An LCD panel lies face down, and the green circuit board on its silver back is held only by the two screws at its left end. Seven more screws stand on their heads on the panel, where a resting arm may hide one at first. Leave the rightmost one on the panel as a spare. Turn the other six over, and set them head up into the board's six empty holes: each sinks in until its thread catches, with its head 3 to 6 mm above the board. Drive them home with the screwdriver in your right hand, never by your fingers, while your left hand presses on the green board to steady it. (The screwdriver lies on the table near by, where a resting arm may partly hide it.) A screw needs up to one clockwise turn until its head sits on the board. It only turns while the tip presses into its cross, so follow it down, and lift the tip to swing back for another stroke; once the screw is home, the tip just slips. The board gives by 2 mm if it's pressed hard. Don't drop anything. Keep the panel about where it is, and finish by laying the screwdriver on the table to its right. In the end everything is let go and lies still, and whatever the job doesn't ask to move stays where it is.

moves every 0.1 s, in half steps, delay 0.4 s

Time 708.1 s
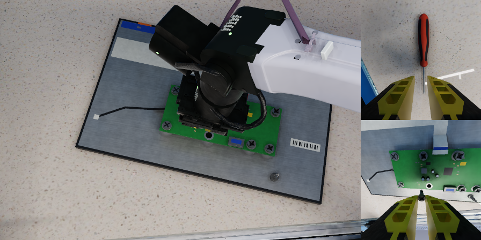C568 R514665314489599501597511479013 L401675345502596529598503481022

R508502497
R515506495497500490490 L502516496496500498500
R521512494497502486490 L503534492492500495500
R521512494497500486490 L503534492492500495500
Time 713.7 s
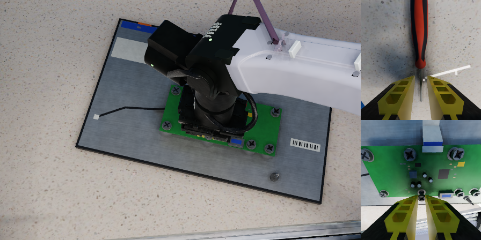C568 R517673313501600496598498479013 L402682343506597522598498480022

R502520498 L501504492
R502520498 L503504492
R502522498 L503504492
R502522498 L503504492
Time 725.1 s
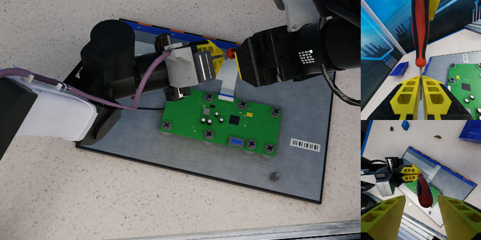C568 R532632326460585535588524541060 L523651339593514534523548415003

R475520528508500505500 L504494500511500495498
R477514526508500505500 L504494500511500495498
R480510524508500505500 L506494501511500495498
R482510522506500505500 L506494501511500495498
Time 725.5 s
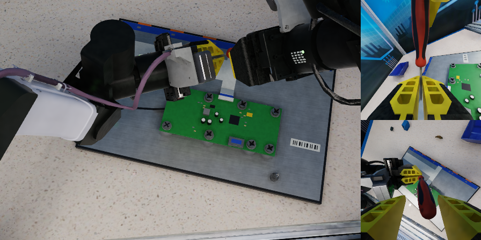C568 R531634328460585535587524542060 L523651339593514534523548415003

R482510520506500503500 L506494501511500495498
R484508519506500503500 L504494500511502495498
R486504517506500505500 L504494500511502495498
R486502517506500505500 L504494500511500495498
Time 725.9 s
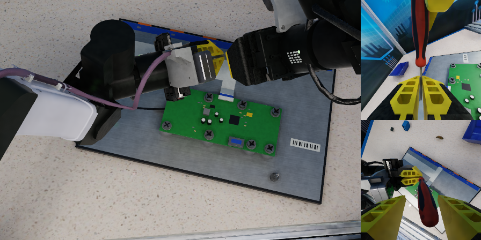C568 R530635328459584535587524542060 L523651339593514534523548415003

R488504517506500505500 L504490500511500495498
R488504517506500503500 L504490500511500495498
R489504515506500503500 L504492500509500495498
R489504515506500503500 L504492498509502495498
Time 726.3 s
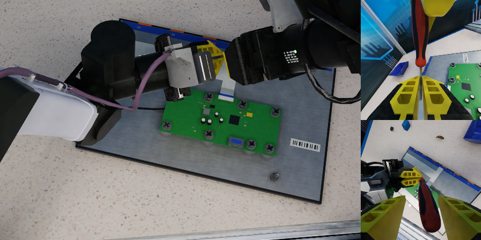C568 R529636329459584535587524542060 L523652339593514534523548415003

R489504515506500505500 L504492498509502495498
R489504515506500505500 L504492500509500495498
R489504515506500505500 L504492500509500495498
R488502517506500503500 L504492500509500495498
R488502517506500505500 L504492498509502495498
R491502515506500503500 L504494498509500495498
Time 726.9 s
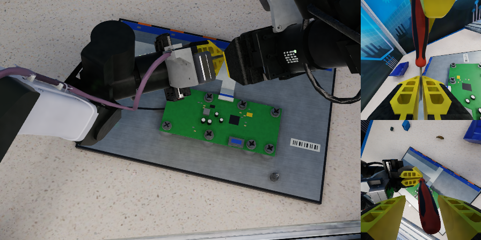C568 R529636329459584535587524542060 L523652339593514534524548416003

R491502513 L504494498506500497498
R491502511 L504492498506500497498
R493502511 L502492498506502497498
R493502511 L502492498506502497498
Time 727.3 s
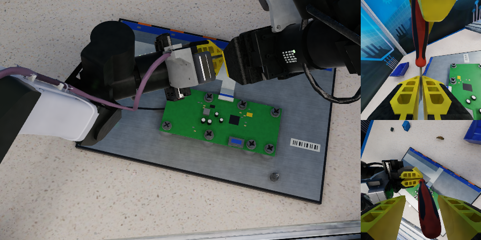C568 R529636329459584536587524543060 L523652339593513534524549416003

R491502509 L502492498506500497498
R493502511 L502492500506500497498
R491502511 L502492500506500497498
R492506517502502504477 L502492500506500497498
R492510523499502508477 L502492500506500497498
R491512527499504510487 L502492500506500497498
R493512529497504510500 L502494498506500497498
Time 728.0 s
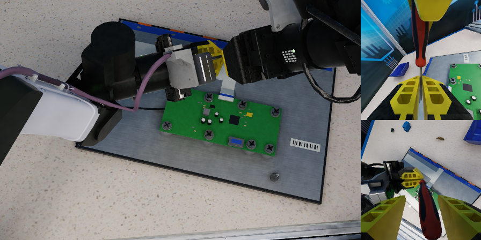C568 R529636330459584536587525543060 L523652339593513534524549416003

R494506525499502510500
R494502520499502508500
R492498515501500506500
R495498510
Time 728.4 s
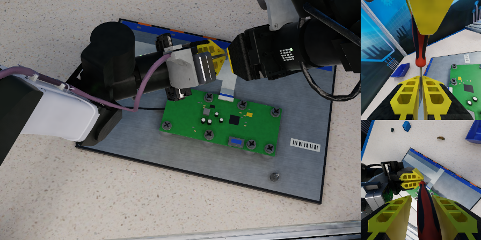C568 R528637331458584535587526542037 L523651339593511534524550417003

R500498504502500500500 L498504498
R500498504 L498506498
R500498504 L498506498
R501498506 L498506498
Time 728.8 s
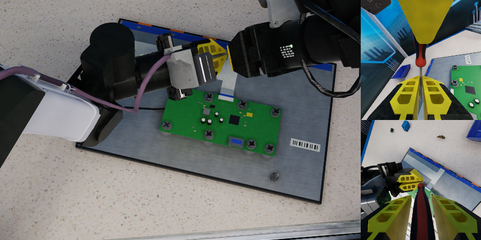C568 R528638332457584534587528541037 L524650339594510534524552418003

R501498506 L498506498
R501498506 L498506498
R502498504 L498506498
R500498504 L498506498
L498506498
L498504498
R500498504 L498504498
R500498504
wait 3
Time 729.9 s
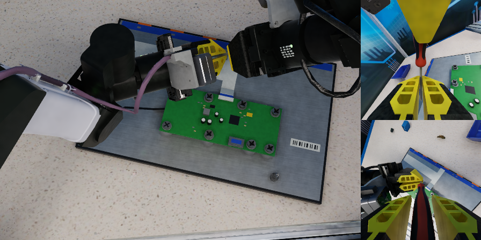C568 R528638332457584534587528541037 L524651339594510534524552418003

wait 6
R497476510505500511500
R492452517510500519500
R492454515510500517500
R489458507509498515500
R490470497505496509500
R493478493501496506500
R495484491500496504500
R495490487500496502500
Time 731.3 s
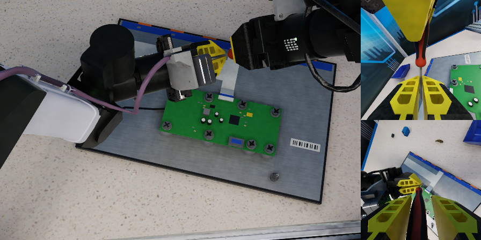C568 R529637334455582536587530540037 L524651338594510534524551418003

R497496486498496500500
R498502484496496500500
R500504484494498497500
R500504484494498497500
R500504484494498497500
R501504486
R501504486
R499502486
R499502488
R499502488
R499500488
R499500488
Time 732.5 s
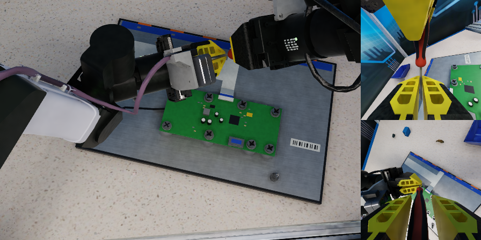C568 R529637334455582536586530540037 L524651338594510534524551418003

R499502488
R499500488
R499500490
R499500488
R499500488
R499500488
R499500490
R499500490
R497500490
R497498492
R497498492
R497498492
R497498492
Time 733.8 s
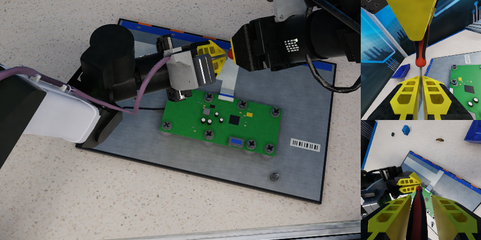C568 R529637333455582535587530540037 L524651338594510534524551418003

R497498492
R497498494
R496496496
R498496498
R498494500
R496494500
R496494500502500502463
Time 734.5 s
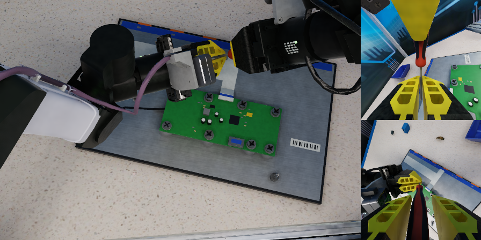C568 R529638333456583534587530540037 L524651338594510534524551418003

R496494500502500502463
R502496502502502500483
R504496504502502500483
R502496504502502500483
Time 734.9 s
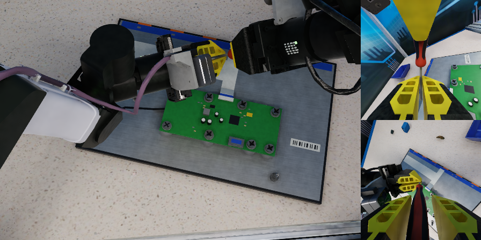C568 R529638332455583533586530541028 L524651338593510534524551418003

R504496504 L500498502500500500523
R504496504 L500498502500500500523
R504496504 L500498502500500500516
R502494504
R502494504
R502494504
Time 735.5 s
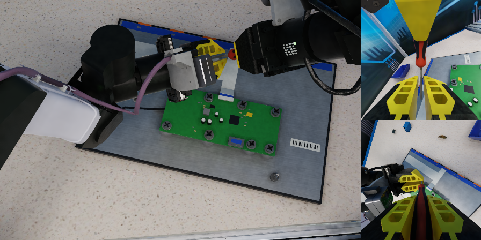C568 R528638332455583533586531541019 L524651338593510534524551418017

R502494504 L476496494
R502494504 L453494483
R502494504 L442494472487504509500
R502494504 L438482472481506514500
R500484502503488494490 L445484463474510520475
R500474498501476486490 L445512444463512525475
R495464489502464480490 L454556431455514532492
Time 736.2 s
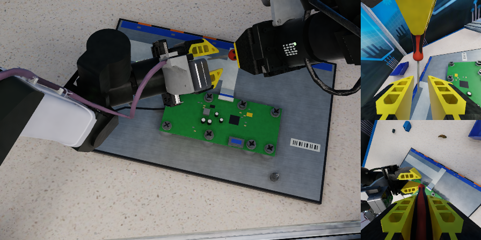C568 R528638332455583532586531541019 L520653337593513535524549416025

R492470479498458476490 L463582426449514533500
R492488461495454471490 L479594430449514533500
R489498449493450467490 L484596432449512533500
R489506443493450467490 L491588443451512531500
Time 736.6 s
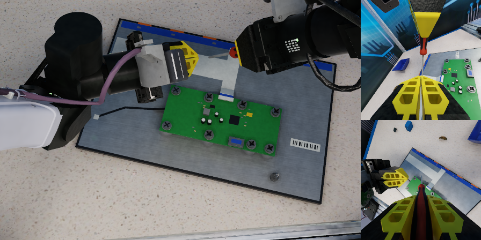C568 R528634332455584532584528546019 L512648334592522533521544413000

R491508445493452467490 L496578457453510530500
R493512447495452467490 L503566470455510530500
R493514449495454465490 L504564474455510530500
R495518449495454465490 L500556476464508523500
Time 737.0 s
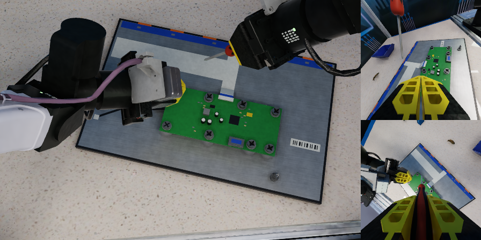C568 R525629328459588523575519563019 L507660326587543522512525404000

R495520451495454465490 L496550476474506516500
R500526456497454466490 L496544478483506510500
R502528460497454466490 L500538482489506505500
R507524473497466474490 L501528486492506503500
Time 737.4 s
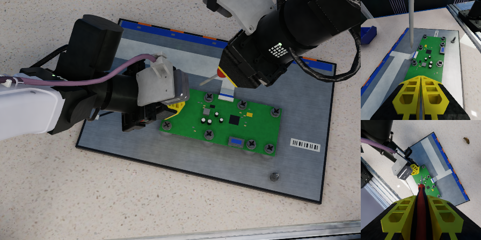C568 R522629320466593513561510579019 L508668324582557511507509401000

R508522483496468476490 L503528488494504501500
R511522489496470476490 L505530488494504501500
R509520489498470478490 L505532490496504502500
R507518489500456480490 L503536488494504501500
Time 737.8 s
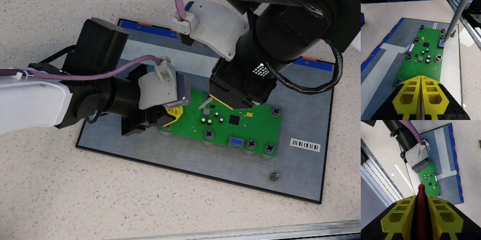C568 R520631314476597507543504590019 L507673323579561506506502400000

R509514491504444484490 L499542486494504503500
R509510495505432486490 L498548484491504505500
R509510495507426487490 L496554482489502505500
R509510495505436488490 L492556479489502507500
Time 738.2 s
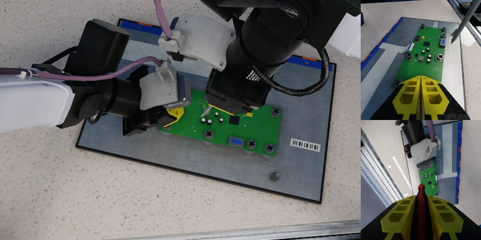C568 R520633312483598505531500595019 L507674323579560506506503400000

R507510493507412487490 L490554477487500511500
R507510493511384485490 L487556473485500513500
R507510493516358483490 L485556470483500512500
R507510493518344484490 L485556470485500513500
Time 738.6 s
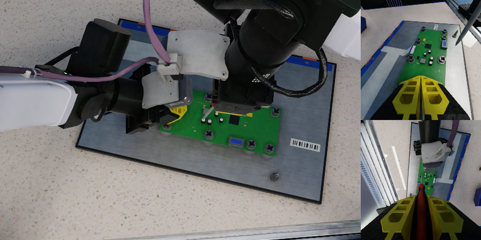C568 R520633312485599505502495600019 L509674325582558507504506400000

R507510493518336484490 L485556470483500512500
R507510493518334484490 L485556470483500512500
R507510493511378485490 L485556470483500514500
R507510491505422488490 L485556470483500514500
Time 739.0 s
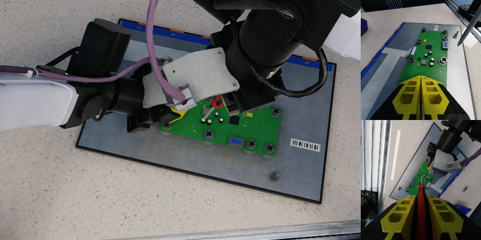C568 R521633313486599506452487587019 L509674325582557507504507400000

R507510491501458490490 L485556470483500514500
R507510491497478492490 L485556470483500514500
R507510491497486492490 L485556470483500514500
R507510491495492491490 L485556470483500514500
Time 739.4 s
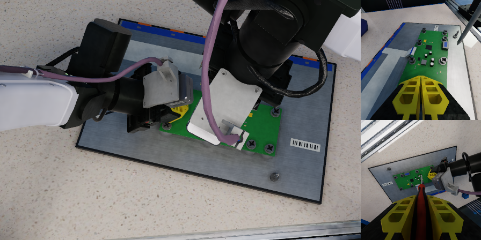C568 R521633314486599508408484536019 L509674325582557507504507400000

R507510491495494491490 L485556470483500514500
R507510491495494491490 L485556470483500514500
R507510491495496491490 L485556470483500514500
R507510491495496491490 L485556470483500514500
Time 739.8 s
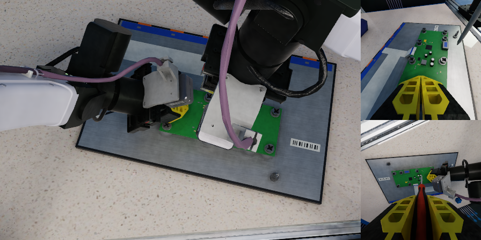C568 R521633314486599508405484525019 L509674325582557507504507400000

R507510491495496491490 L485556470483500514500
R507510491495496491490 L485556470483500514500
R507510491495496491490 L485556470483500514500
R507510491495496491490 L485556470483500514500
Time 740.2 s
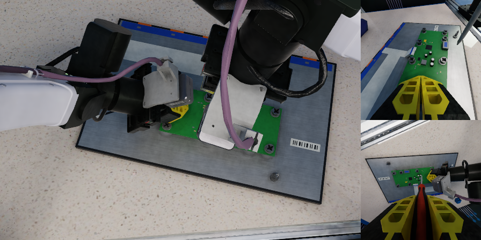C568 R521633314486599508404484524019 L509674325582557507504507400000

R507510491495496491490 L485556470483500514500
R507510493495496491490 L485556470483500514500
R507508495495498493490 L485556470483500514500
R506504497 L485556470483500514500
R504500496 L485556470483500514500
R504500496 L485556470483500514500
R504500498 L485556470483500514500
R504502498 L485556470483500514500
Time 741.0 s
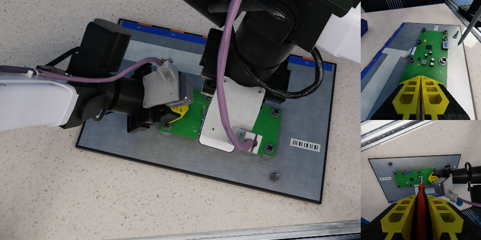C568 R521634313488599506404487523019 L509674325582557507504507400000

R504502498 L485556470483500514500
R504502498 L485556470483500514500
R504502498 L485556470483500514500
R506510499496500496490 L485556470483500514500
R510518497495500493490 L485556470483500514500
R506528501495500491490 L485556470483500514500
R504532500497500492490 L485556470483500514500
R502536502497500492490 L485556470483500514500
R500534502499498492490 L485556470483500514500
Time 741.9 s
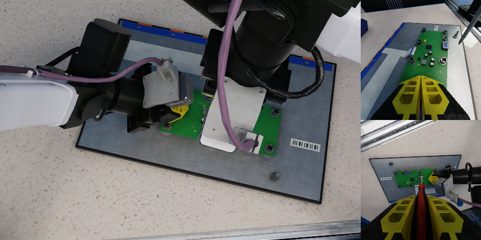C568 R521634313489599506403488523019 L509674325582557507504507400000

R498532502501498494490 L485556470483500514500
R494534501503498494490 L485556470483500514500
R492534503 L485556470483500514500
R489534505502498496490 L485556470483500514500
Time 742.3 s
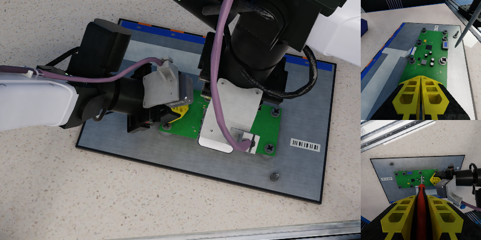C568 R521636313492600505403491522019 L509674325582557507504507400000

R493528505 L485556470483500514500
R496524504 L485556470483500514500
R498518502 L485556470483500514500
R498518500 L485556470483500514500
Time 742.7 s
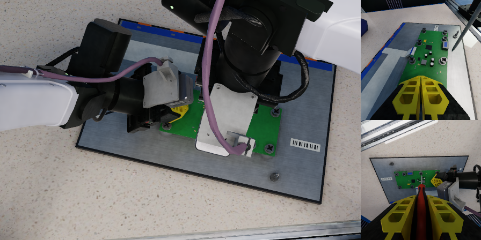C568 R521639313494600505403493521019 L509674325582557507504507400000

R498518500 L485556470483500514500
R498518500 L485556470483500514500
R498518500 L485556470483500514500
R498518500 L485556470483500514500
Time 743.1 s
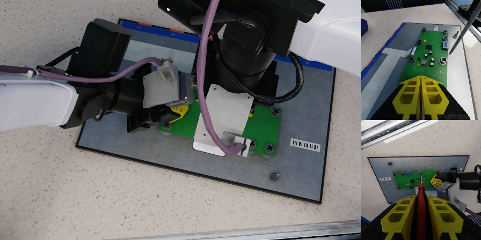C568 R520640313494600505402493521019 L509674325582557507504507400000

R498514500 L485556470483500514500
R498508502 L485556470483500514500
R500504502 L485556470483500514500
L485556470483500514500
L485556470483500514500
L485556470483500514500
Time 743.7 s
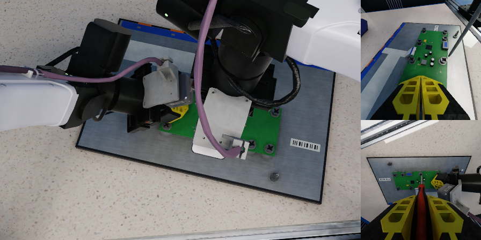C568 R520642313495600505402494520019 L509674325582557507504507400000

L485556470483500514500
R506504505498502498490 L485556470483500514500
R509510511498504496490 L485556470483500514500
R507514511496504496490 L485556470483500514500
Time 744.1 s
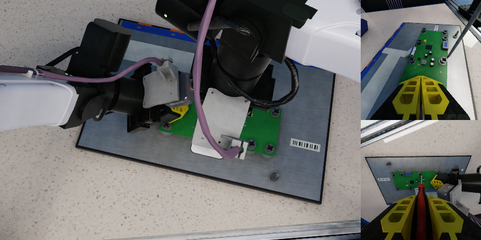C568 R520642313494600505402494520019 L509674325582557507504507400000

R505518509497504494490 L485556470483500514500
R505518509497504494490 L485556470483500514500
R505516509496504496490 L485556470483500514500
R503516508496502496490 L485556470483500514500
R501516506496502496490 L485556470483500514500
R501520506495502493490 L485556470483500514500
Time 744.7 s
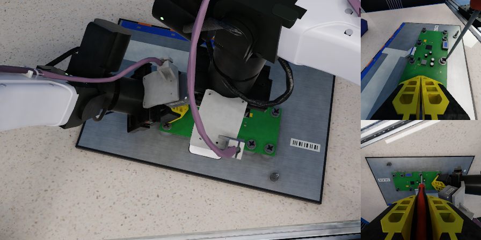C568 R520644314497600504402496520019 L509674325582557507504507400000

R499524506495502493490 L485556470483500514500
R497530506493502491490 L485556470483500514500
R497528506493502491490 L485552472485500513500
R497528506495502491490 L485550472485500513500
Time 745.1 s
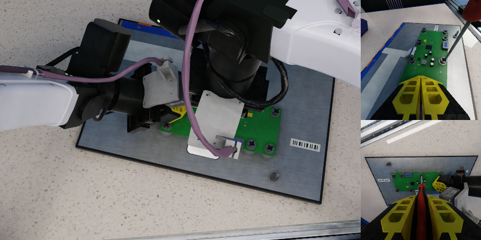C568 R519646314498600503402497520019 L509674325582557507504507400000

R499528506495502493490 L485550472485500513500
R499528506495502493490 L485550472485500513500
R499528506495502493490 L485550472485500513500
R500528504495502493490 L485552470485500513500
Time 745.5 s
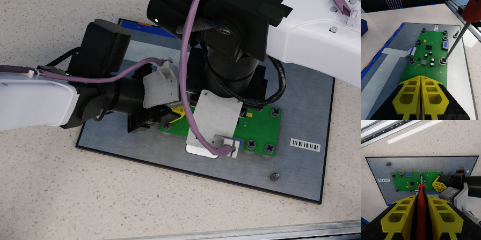C568 R519646314499600503402498520019 L510674325582556507504507400000

R499528506495502493490 L485552470485500513500
R499528506495502493490 L485552470483500512500
R499528506495502493490 L485552470483500514500
R499528506495548493490 L483552470483500514500
R499528506495592493490 L485550472485500513500
R499528506495630493490 L485550472485500513500
R499528506495650493490 L485550472485500513500
R499528506495662493490 L485550472485500515500
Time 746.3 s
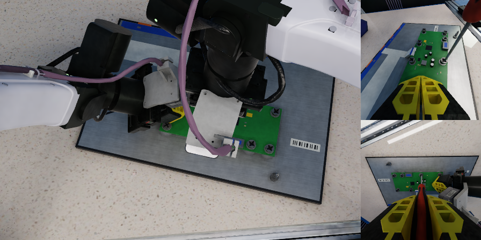C568 R519646314499600503402499522019 L510674325583556507504507400000

R499526506495666493490 L485552470483500514500
R499526506495670493490 L485550472485500513500
R499526506494670495490 L485550472485500513500
R497526506496670496490 L485550472485500513500
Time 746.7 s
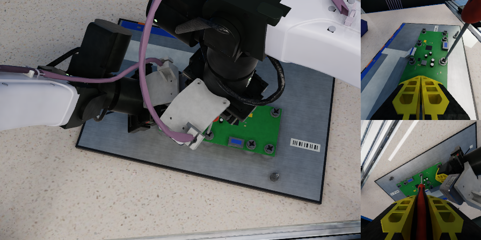C568 R519646314500600502428499570019 L510674325583556507504507400000

R497526506496672496490 L485552472485500515500
R497526506496672496490 L483552472483500514500
R497524506494672495490 L483550472485498515500
R497524506494672495490 L483552472485500515500
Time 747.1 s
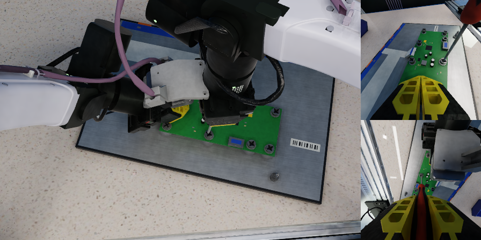C568 R519646313500600500498500600019 L510674325583556507504507400000

R497524506494672495490 L485552472483500514500
R497524506496672496490 L483550472483500514500
R495522508496670496490 L483550472485500515500
R497522508496670496490 L483550472485500515500
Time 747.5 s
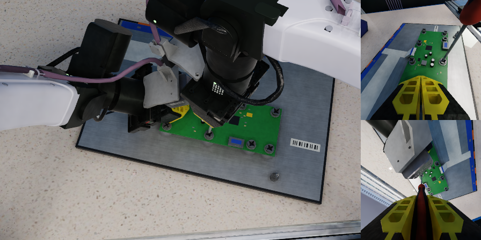C568 R519647313499600499570501572019 L510674325583556507504507400000

R497522508496672496490 L483552472485500515500
R497522508498672496490 L483552472485498515500
R497522508498672496490 L485550472485500515500
R496520504496626496490 L483552472483500514500
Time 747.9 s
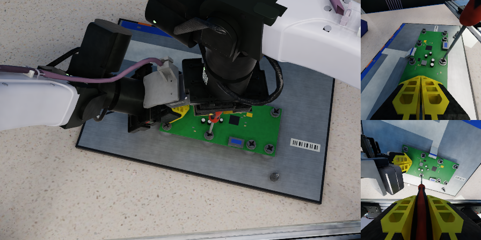C568 R518647313498600499600502501019 L510674325583556507504507400000

R494520501496580496490 L483552472483498514500
R494520501496544496490 L483552470483500514500
R496520502496524496490 L483552470483500514500
R496520502496514496490 L483552470483498514500
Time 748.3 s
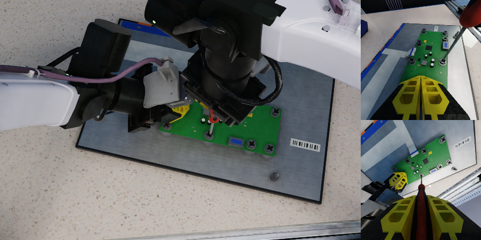C568 R518647314497600500572502430019 L510674325583556507504507400000

R496520502496508496490 L483552470483498514500
R496520502496506496490 L483552472483500514500
R496520502496504496490 L483552470483500514500
R496520502496504496490 L483552472483498514500
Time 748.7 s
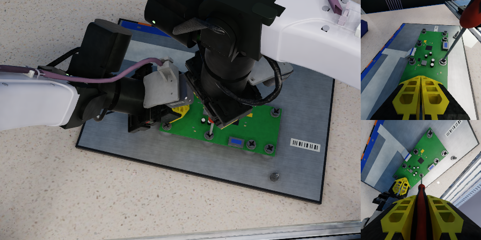C568 R518647314497600500553502415019 L510674325583556507504507400000

R496520502496504496490 L483552472483498514500
R498494502502504504490 L483552472483500514500
R498470500507504511490 L483552470483500514500
R500458500509504515490 L483552472483498514500
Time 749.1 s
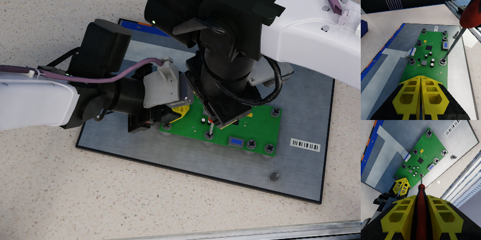C568 R518647314497600500552502414019 L510674325583556507504507400000

R502448498512504517490 L483552470483498514500
R504452496513458513490 L483552472483498514500
R504462496513412507490 L483552472483498514500
R502474498514372501490 L483552472483498514500
R502480498514352497490 L483552470483498514500
R502480498514342497490 L483552472483498514500
R502480498516336498490 L483552472483498514500
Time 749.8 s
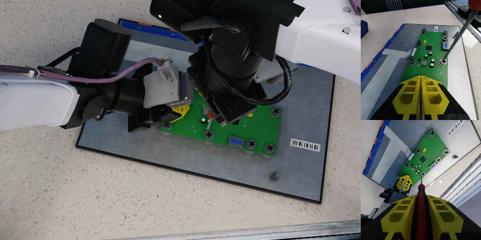C568 R517643314493600504558507419019 L510674325583556507503508400000

R502480498516334498490 L483552472483498514500
R502480498516332498490 L483552470483498514500
R502480498516332498490 L483552470483498514500
R500480498516332498490 L483552472483498514500
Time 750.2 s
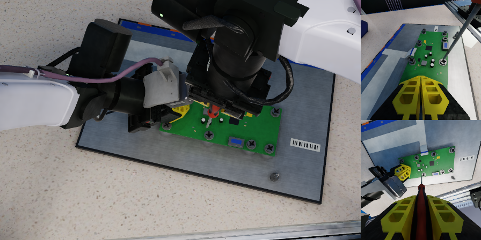C568 R517643313493600503596508472019 L510674325583556507503508400000

R500480498516332498490 L483552472483498514500
R500480498516332498490 L483552470483498514500
R500480498516330498490 L483552470483498514500
R500480498516330498490 L483552472483498514500
